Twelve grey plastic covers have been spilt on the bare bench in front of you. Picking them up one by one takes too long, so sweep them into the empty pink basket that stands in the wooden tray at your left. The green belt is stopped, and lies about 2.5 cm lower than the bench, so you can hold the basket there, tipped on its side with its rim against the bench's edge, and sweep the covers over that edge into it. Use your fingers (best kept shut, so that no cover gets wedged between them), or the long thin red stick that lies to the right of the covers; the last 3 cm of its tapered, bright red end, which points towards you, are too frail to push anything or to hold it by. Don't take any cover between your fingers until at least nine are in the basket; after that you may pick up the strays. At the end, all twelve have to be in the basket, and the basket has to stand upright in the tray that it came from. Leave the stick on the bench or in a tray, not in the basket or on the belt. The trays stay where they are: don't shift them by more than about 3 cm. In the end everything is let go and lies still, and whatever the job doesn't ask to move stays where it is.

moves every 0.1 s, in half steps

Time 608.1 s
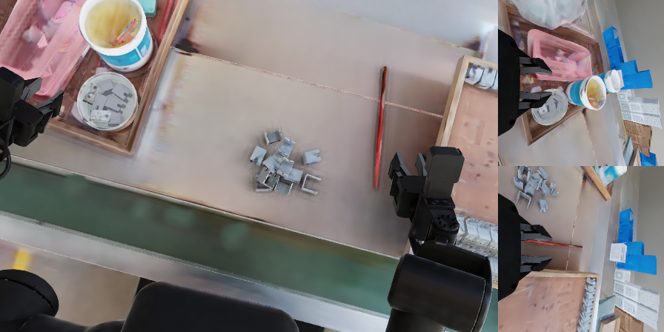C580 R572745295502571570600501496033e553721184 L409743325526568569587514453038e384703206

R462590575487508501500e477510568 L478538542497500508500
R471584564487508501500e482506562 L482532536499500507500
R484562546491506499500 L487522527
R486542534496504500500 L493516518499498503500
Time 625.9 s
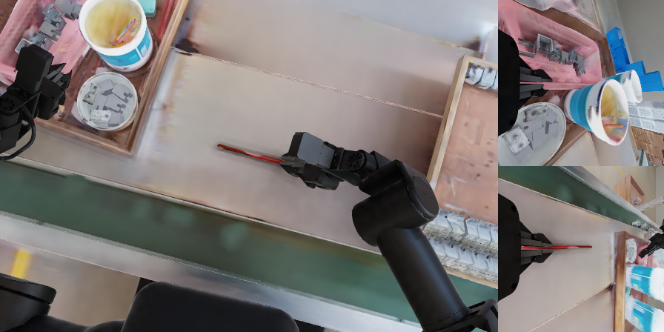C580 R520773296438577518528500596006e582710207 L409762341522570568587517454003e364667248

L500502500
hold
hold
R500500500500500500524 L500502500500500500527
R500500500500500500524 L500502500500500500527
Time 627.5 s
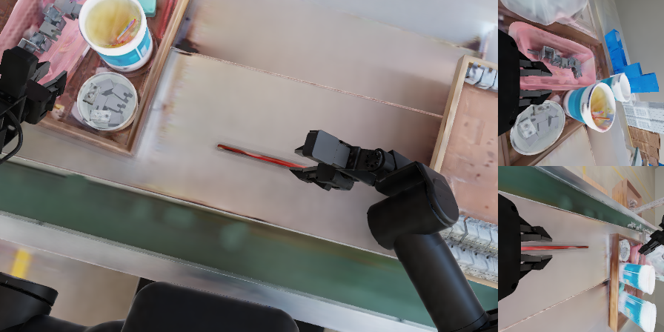C580 R525761294438577518528500596029e587707205 L407751335522568569588517455029e364648252

R538420488 L486446447
R528438490 L488460457
R521458493 L491470469
R510480494 L496486484
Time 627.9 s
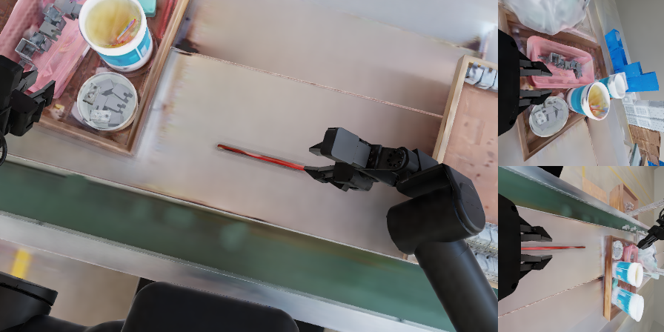C580 R531750293438577519528499596029e592703203 L405743329522569568587517454029e366633255

R506494498 L498496494
hold
R500502496
R500502496
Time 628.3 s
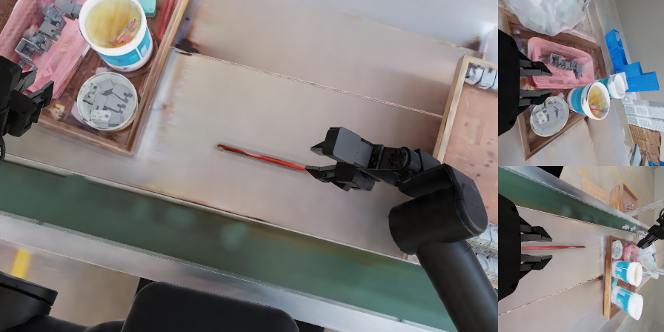C580 R531750293438577519528499596029e593703203 L405743328522570568587517454029e367632255

hold
hold
hold
hold
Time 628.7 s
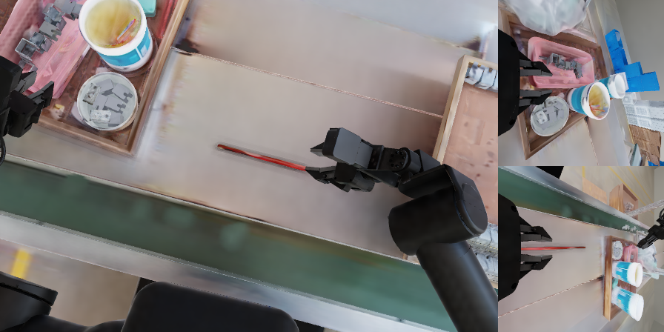C580 R531750292438577518528500596029e593703203 L405743328522570568587517454029e367632255

hold
hold
hold
hold
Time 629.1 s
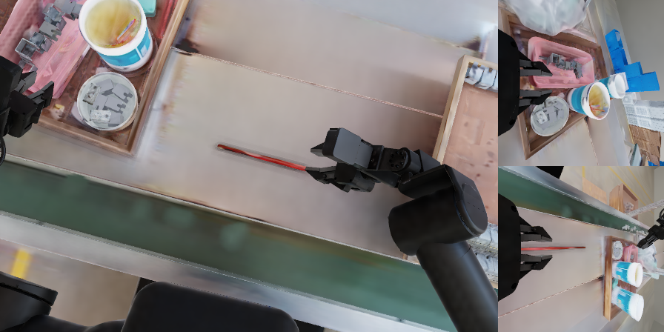C580 R531750292438577518528500596029e593703203 L405743328522570568587517454029e367632255

done
